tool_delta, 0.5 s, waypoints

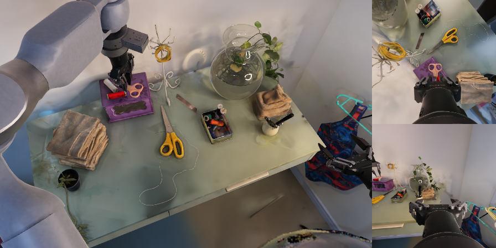R 425 717 395, -29 26 92, 95 0 30, 102. L -180 697 567, -1 100 9, -34 8 -94, 26. Camera 846, 0 85 53, 100 0 0

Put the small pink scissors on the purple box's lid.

L485466513501504493493
